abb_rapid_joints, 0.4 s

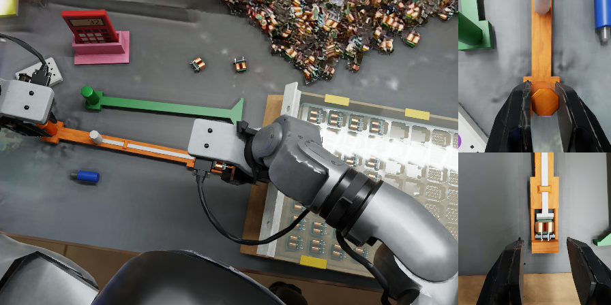R joints -82 -14 76 9 34 49 41, 229 87 41, -12 39 -91, 96 29 0, 35. L joints 4 84 -17 42 -29 -36 -71, 151 352 33, 11 -45 -89, -96 -29 3, 18. Camera 100 17 724, 20 11 -97, 47 -88 0
T_ROB_R: MoveAbsJ [-81.9,-14.4,76.4,9.1,34.3,49.3,40.6], vmax, fine, tool0;
T_ROB_R: g_MoveTo 35.1;
T_ROB_L: MoveAbsJ [3.9,84.3,-17.5,41.7,-29.2,-36.3,-70.9], vmax, fine, tool0;
T_ROB_L: g_MoveTo 17.9;

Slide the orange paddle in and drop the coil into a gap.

T_ROB_R: MoveAbsJ [-82.4,-14.6,76.0,9.5,34.9,49.3,41.1], vmax, fine, tool0;
T_ROB_R: g_MoveTo 35.7;
T_ROB_L: MoveAbsJ [4.0,84.4,-17.3,41.4,-29.8,-36.1,-70.3], vmax, fine, tool0;
T_ROB_L: g_MoveTo 0.0;
